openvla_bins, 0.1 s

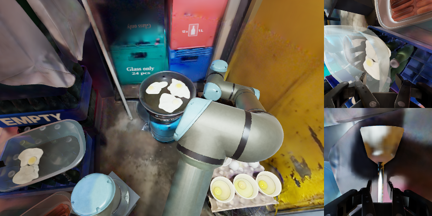R 257 6 1037, 0 63 78, 100 7 -5, 39. L -640 235 681, 39 2 92, -75 58 31, 69. Camera 1005, 0 -54 -84

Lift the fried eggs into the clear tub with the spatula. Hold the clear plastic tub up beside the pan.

128 129 129 128 128 128 113 128 128 129 128 128 128 203
